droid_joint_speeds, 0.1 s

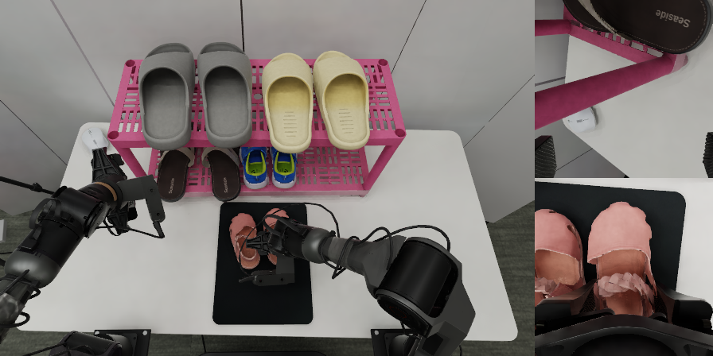R joints 53 111 -58 -19 35 -116, 245 -45 46, 23 1 -97, 6 -100 1, 59. L joints -14 70 -49 21 40 51, 314 286 240, 60 11 -79, -76 -20 -61, 80. Camera 2 -3 866, 46 -1 -89, 0 -100 1

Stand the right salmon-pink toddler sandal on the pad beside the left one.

[0.00, 0.07, 0.02, -0.05, -0.08, 0.06, 0.80, 0.00, 0.00, 0.00, 0.00, 0.00, 0.00, 0.19]
